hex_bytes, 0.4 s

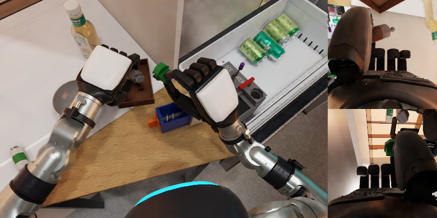R 6 417 258, -97 4 25, -3 -100 5, 11, tips -62 87 181, -67 116 186, -56 85 122, -74 95 117, -93 101 109. L -78 481 313, 43 72 54, -37 69 -63, 29, tips -25 -71 196, -26 -122 201, -29 -83 134, -49 -88 131, -70 -93 128. Camera 630, 0 91 41, 100 0 0

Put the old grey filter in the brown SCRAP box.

800800800800800800FFF80080080080080080080080080080080080080080080077E8DA9DA2C17E77DADBE800800800800800800800800800800800800800800800
